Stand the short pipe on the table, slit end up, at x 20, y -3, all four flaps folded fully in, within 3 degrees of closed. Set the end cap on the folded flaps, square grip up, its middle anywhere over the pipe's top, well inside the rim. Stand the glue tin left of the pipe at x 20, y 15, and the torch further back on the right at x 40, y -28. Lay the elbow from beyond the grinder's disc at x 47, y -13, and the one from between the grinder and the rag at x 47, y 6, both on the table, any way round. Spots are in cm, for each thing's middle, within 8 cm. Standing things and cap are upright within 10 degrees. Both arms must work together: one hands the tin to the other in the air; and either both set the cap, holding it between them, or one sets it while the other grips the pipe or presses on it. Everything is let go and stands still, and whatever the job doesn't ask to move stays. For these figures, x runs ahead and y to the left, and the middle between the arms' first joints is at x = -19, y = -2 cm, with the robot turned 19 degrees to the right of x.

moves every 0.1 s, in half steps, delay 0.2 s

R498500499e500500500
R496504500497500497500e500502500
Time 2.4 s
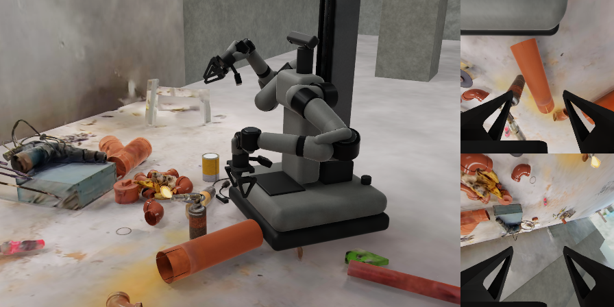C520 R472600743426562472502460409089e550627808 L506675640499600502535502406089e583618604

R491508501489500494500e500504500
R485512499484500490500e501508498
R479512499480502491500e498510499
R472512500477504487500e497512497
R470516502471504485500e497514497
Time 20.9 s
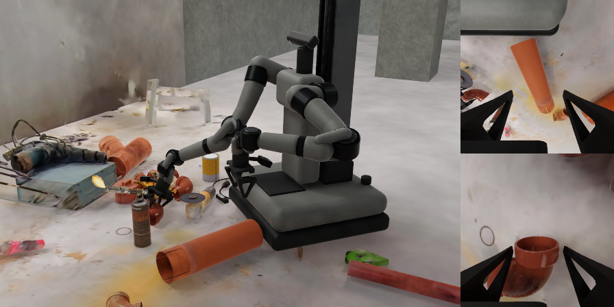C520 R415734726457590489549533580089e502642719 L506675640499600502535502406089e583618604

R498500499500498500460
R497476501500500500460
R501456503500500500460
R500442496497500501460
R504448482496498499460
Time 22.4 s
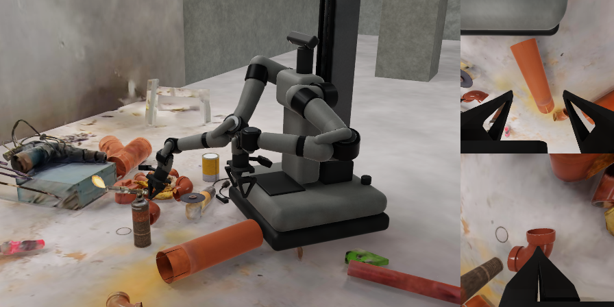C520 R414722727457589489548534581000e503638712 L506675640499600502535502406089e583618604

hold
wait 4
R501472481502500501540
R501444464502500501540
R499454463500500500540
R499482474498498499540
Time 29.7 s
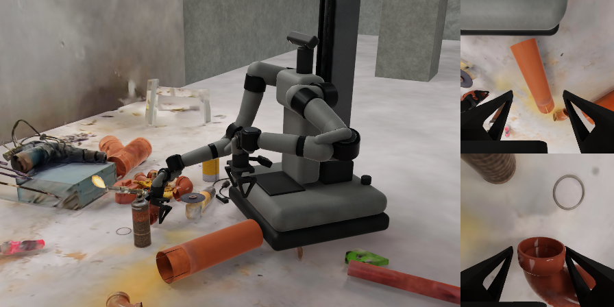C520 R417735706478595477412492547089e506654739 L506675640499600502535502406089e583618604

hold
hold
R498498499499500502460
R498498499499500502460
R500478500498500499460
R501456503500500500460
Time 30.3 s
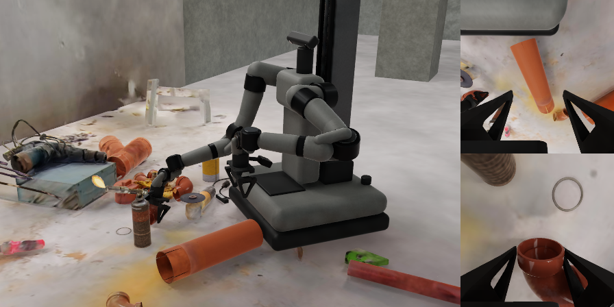C520 R417735705478594476412491547071e506654739 L506675640499600502535502406089e583618604

R502444505500500500460
R504448508503500499460
R505474510
R505498510
R503504510
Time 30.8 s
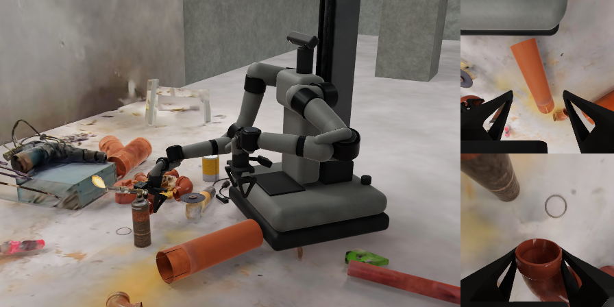C520 R415723704476594474413491548066e508656742 L506675640499600502535502406089e583618604

R504504508
R504504508
R504504508
R504504506
R503502503
hold
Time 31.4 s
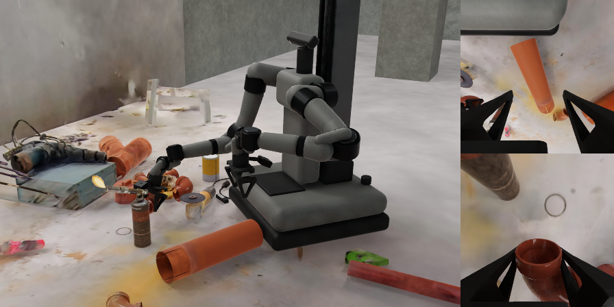C520 R416722704476594475413491548066e508656743 L506675640499600502535502406089e583618604

hold
hold
hold
R492490499500496504490e499500504
R469464493505486517490e494494511
R439420482511470534490e483484522
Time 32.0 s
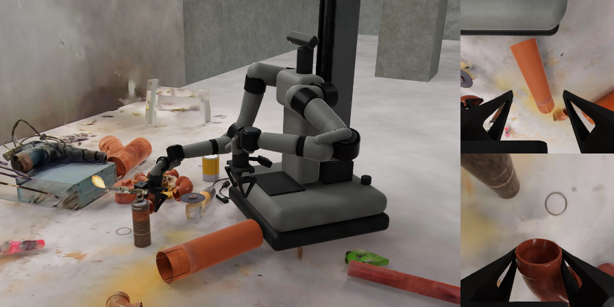C520 R416723705477594476412491547066e507655744 L506675640499600502535502406089e583618604

R420376464519454547490e474474531
R402330449526440563490e462460539
R415306430529430571490e457450546
R449306413535422573490e459444553
R490320405543416569490e460436558
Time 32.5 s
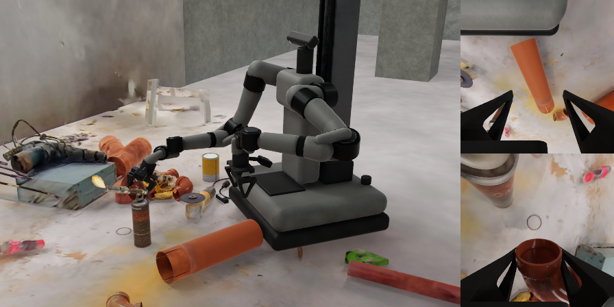C520 R403700696456587477410457509066e503651750 L506675640499600502535502406089e583618604

R527342403546412566490e463428561
R560370411550412561490e466422562
R587408432553414554490e473418561
R603442453554418545490e480418559
R606468479552426538490e488420555
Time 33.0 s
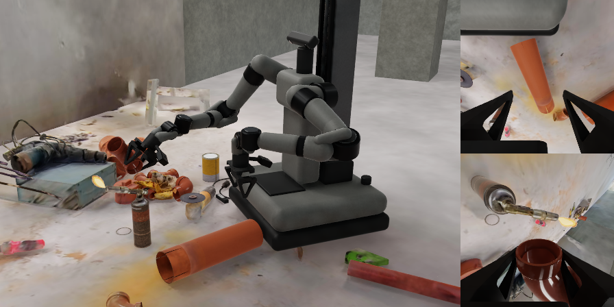C520 R410664672437568463468433433066e495635764 L506675640499600502535502406089e583618604

R599488503548436533490e495424549
R590500516542446524490e499432542
R572504524536458518490e502442535
R551502523527470514490e504456525
R527494514514482509490e501470515
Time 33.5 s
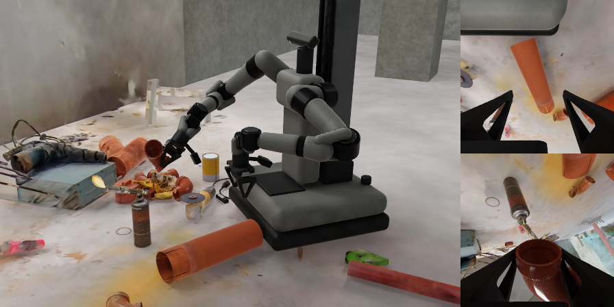C520 R437663670444570457530469410066e493618776 L506675640499600502535502406089e583618604

R509490503505490504490e500486506
R501488496
R499488491
R499488491
R499488491
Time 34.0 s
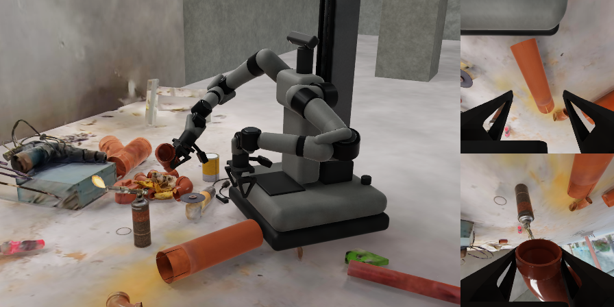C520 R442664673445573459540480411066e493613779 L506675640499600502535502406089e583618604

R500492496
R500494496
R501496496
R501496498
hold
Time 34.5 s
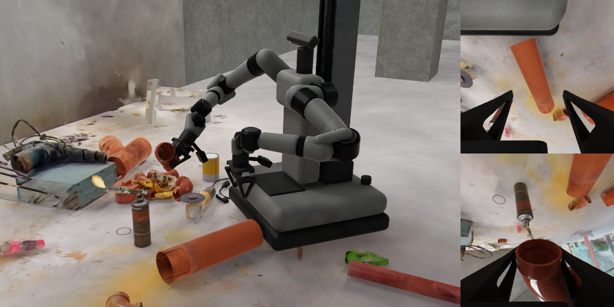C520 R442663673445572458541480411066e493613779 L506675640499600502535502406089e583618604

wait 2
L495498507504496501500e500502500
L478490524518486504500e497506501
L452476548534474511500e494512504
L425458566549462516500e490518505
L399438565558452521500e487522506
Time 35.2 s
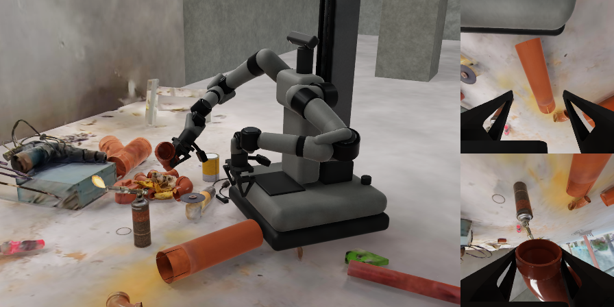C520 R442663672445572458541480411066e493613779 L504674644497600509540509409089e583619604

L384420555563444525500e485524507
L373408538564440528500e484526509
L369400514562440529500e481526510
L378400491558440528500e481524510
L391408473552444526500e482522508
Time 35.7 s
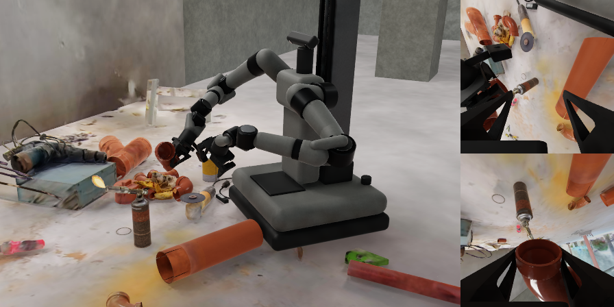C520 R442663672445572458542480411066e493613779 L477657657464580549566558453089e580625606

L410424460541452522500e485518507
L435444461531462516500e487514506
L462462475519478511500e492508504
L483482487509490505500e497504501
L494492493
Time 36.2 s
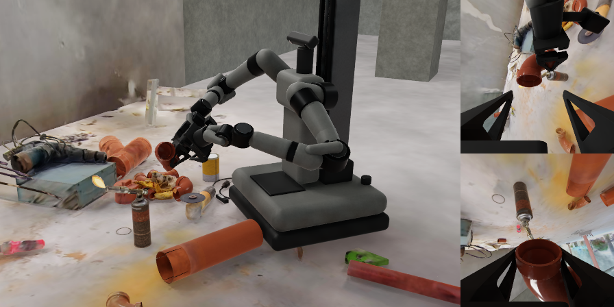C520 R442663672445572458542480411066e493613779 L456640651432553552563577504089e577629608

L495494496
L497494497
L497494497
L497494497
L497496497
L498496499
hold
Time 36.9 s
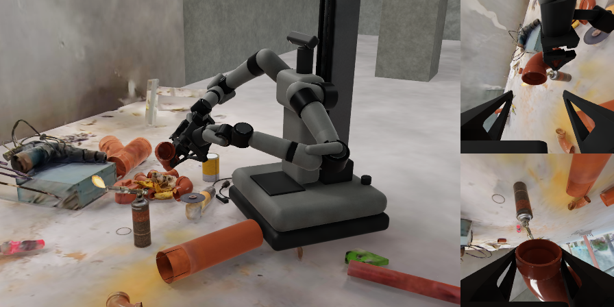C520 R442663672445572458542480411066e493613779 L454637650429549551561578509089e576630608

hold
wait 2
L491504501e490504503
L468516507501494496500e471514510
L442534523503490492500e444520520
L434540546502490490500e428522527
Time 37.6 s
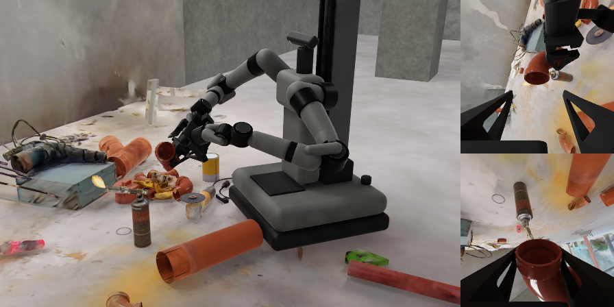C520 R442663672445572458542480411066e493613779 L452637650428549550561579511089e574630609

L441528557497494490500e428516527
L459512549496498494500e447508521
L482504525e475502510
L499506504
L504512500
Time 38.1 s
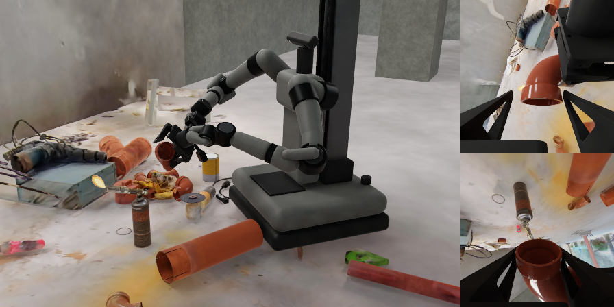C520 R442663672445572458542480411066e493613779 L439643660428552546565575516089e561634614

L504512500
L504512500
L504512500
L502510501
L502508501
L502506501
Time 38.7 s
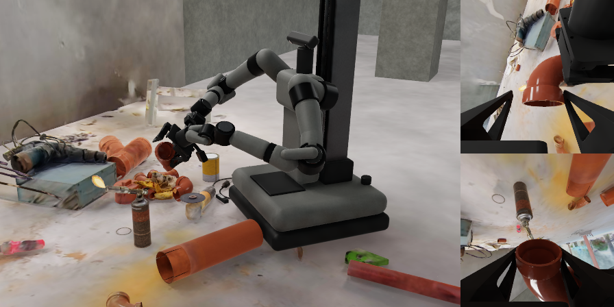C520 R442663672445572458542480411066e493613779 L439644660428553545565575515089e560634614

hold
L500502500500500500460
L502502501500500500460
L502502501500500500460
R504504500 L499498497499500502460
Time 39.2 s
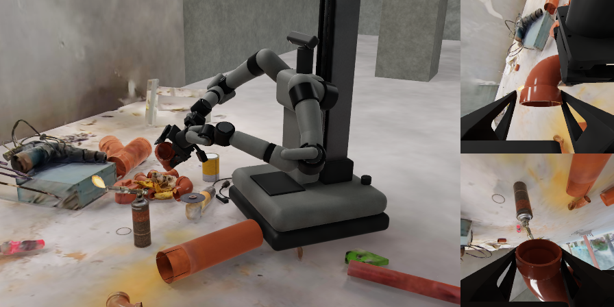C520 R442663672445572458541480411066e493613779 L439644660429554545566574515071e560634614

R503504499 L499498497499500502460
L501498498499500502460
R502504501498500499525 L499500497
R502504501498500499525
R503504499500500500523
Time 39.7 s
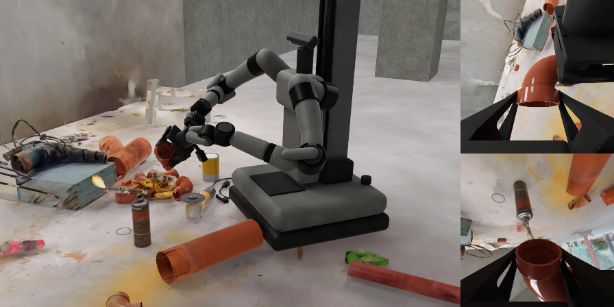C520 R442662672445572458541480411066e493613779 L440645660429554545566574514066e560634614

R497502501500502500505 L499496502
R497504503 L499494504
L499496504
hold
hold
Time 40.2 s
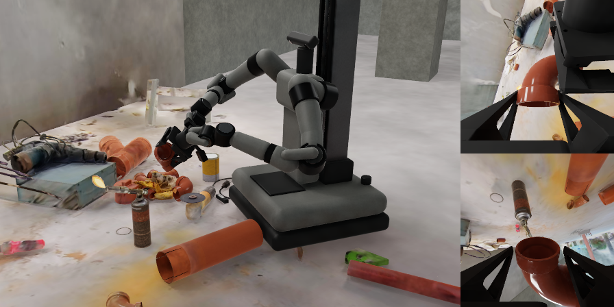C520 R442662672445571456542479412089e494612780 L440645659429555545566574514066e561634614

R509484510e504484512
R531452531e512450536
R555430548e525420554
R543434546e526426546
R517470528e515460523
R502498511
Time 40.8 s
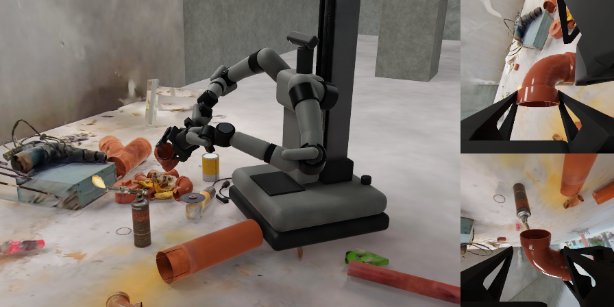C520 R450653676445571455543478412089e496605785 L439645659429554545566574514066e561634614

R504502501
R504502501
R504502501
R504504501
hold
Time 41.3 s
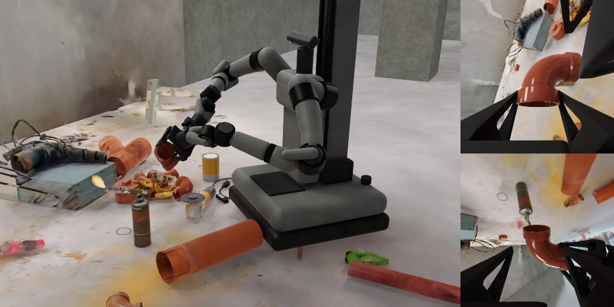C520 R451650679444571456542479412089e497600787 L439645660429554545566574514066e560634614

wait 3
L487510476503492497490e495514509
L458540416509468486490e486546533
L442590344521440472490e476580564
L463644322537428458490e475596585
L503666360544434456490e480586589
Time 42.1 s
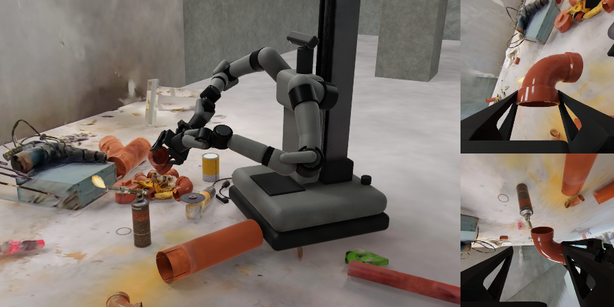C520 R451651679445571457541479411089e498600787 L434649647425556536566570527066e559639618

L521632427535458468490e488558566
L512560485520484486490e495526532
L498504506507498498490
L496486505
L499490502
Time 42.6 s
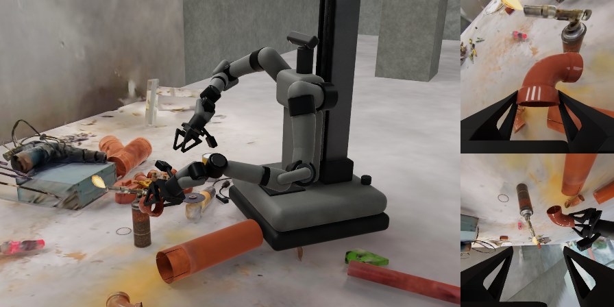C520 R451651679445571457541479411089e498600787 L433678622431569521562542566066e556654632

L499492502
L499494502
hold
L499496502
hold
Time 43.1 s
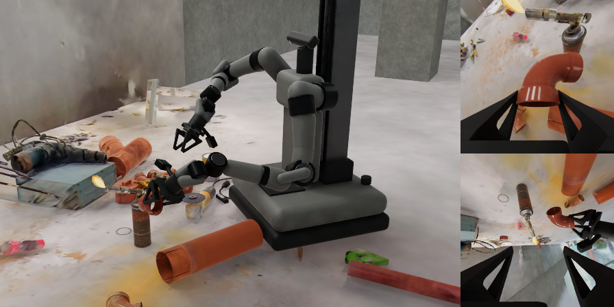C520 R451651679445571457541479411089e498600787 L433677622430569521562542566066e555653632

L496500499e499502504
L489506502504494506490e494510515
L477514504510486512490e491522535
L471528504515478518490e488532555
L471546504518472520490e486538574
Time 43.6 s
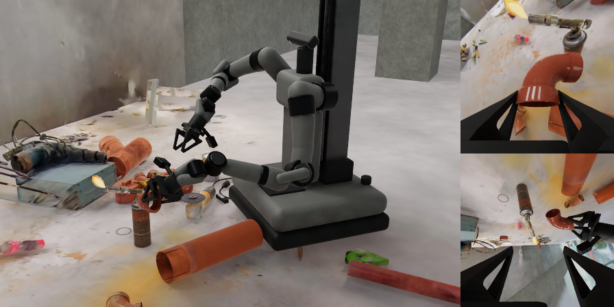C520 R451651679445571457541479411089e498600787 L431675622428566521559543569066e554655635

L469554508524466522490e483538587
L473558509528460523490e478534601
L479568511528454521490e477528609
L489578517530450517490e475518614
L500586523533446514490e472506616
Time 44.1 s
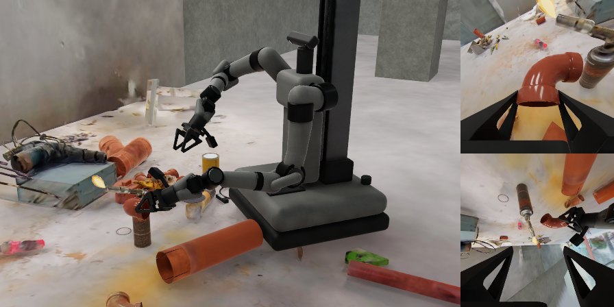C520 R451651679445571457541479411089e498600787 L424684622412548507527537589066e549662654

L510590529533444510490e471496613
L518592537532446505490e469484606
L526588546532448501490e468474597
L530580552530450498490e469468584
L528568557529456498490e470466570
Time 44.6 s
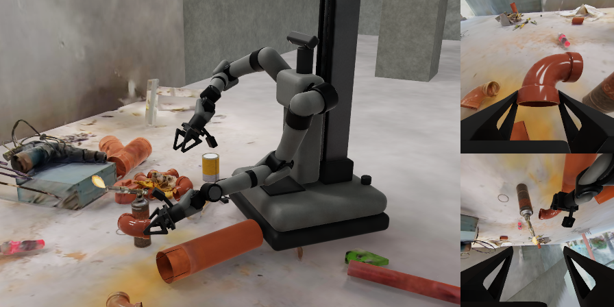C520 R451651679445571457541479411089e498600787 L426705626413542476479512597066e542662679

L527558555525462496490e473466556
L524546549519468494490e478470543
L517532540515476495490e483476530
L511520528508486496490e489484519
L503508516e490486516
